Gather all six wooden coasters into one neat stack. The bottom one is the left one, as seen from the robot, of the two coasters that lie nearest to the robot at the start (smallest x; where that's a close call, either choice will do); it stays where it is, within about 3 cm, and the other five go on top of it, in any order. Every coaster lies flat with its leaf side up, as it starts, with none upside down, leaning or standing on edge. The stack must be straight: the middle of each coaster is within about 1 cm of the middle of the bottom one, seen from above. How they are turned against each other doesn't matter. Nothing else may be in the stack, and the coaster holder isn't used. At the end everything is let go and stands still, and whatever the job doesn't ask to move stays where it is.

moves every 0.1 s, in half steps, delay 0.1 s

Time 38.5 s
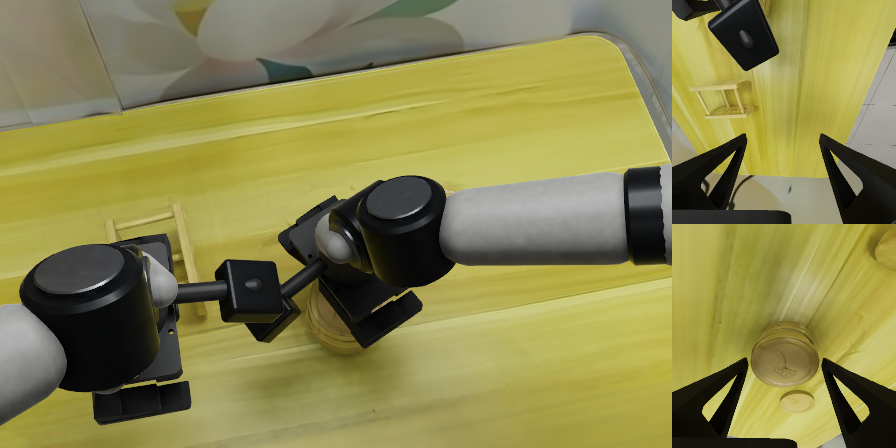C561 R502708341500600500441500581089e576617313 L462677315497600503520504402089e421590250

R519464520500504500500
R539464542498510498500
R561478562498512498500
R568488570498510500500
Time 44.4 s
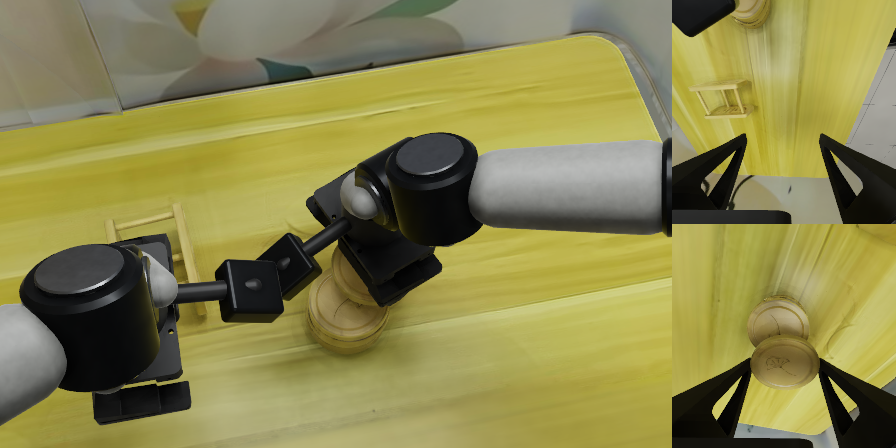C561 R507701346500600500445500584078e580613313 L462677315497600503520504402089e421590250

R482506476500492500490
R492506488
R497502493
R501502494
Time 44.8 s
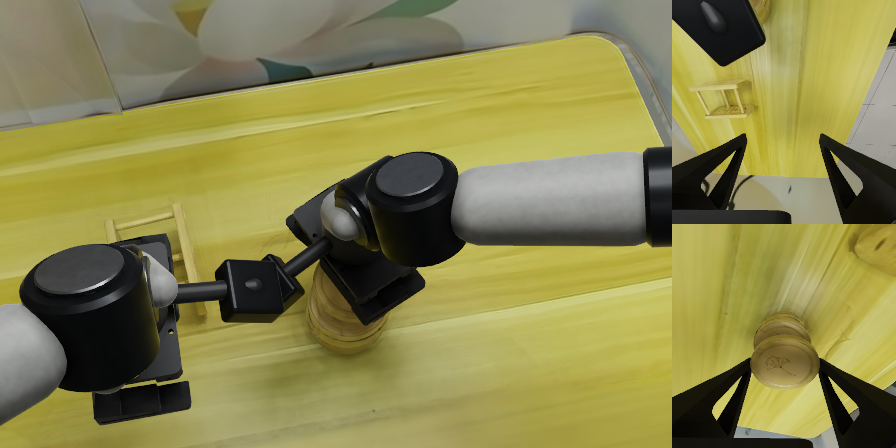C561 R503701342499600500442499582078e578613314 L462677315497600503520504402089e421590250

R501502494
R501502494
R501502494
R503502494
R501504494
R502502498
hold
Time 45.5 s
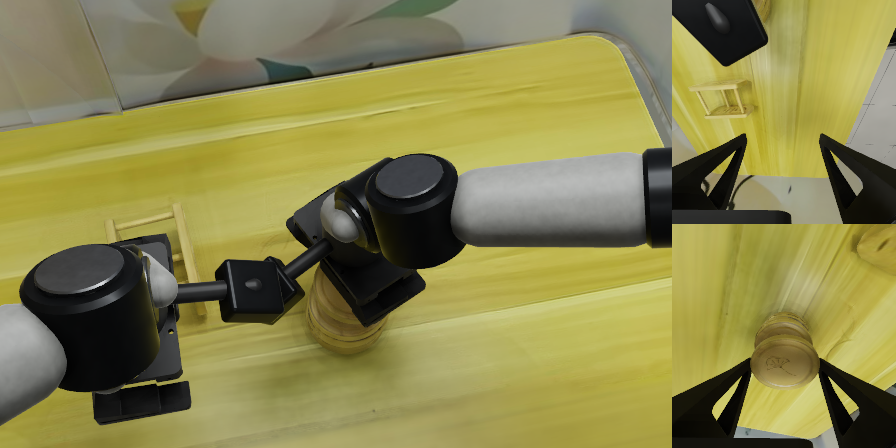C561 R503702342499600500442500582078e577614314 L462677315497600503520504402089e421590250

R499506496
R495512493
R494516491
R498518491
R497518493
R499516496
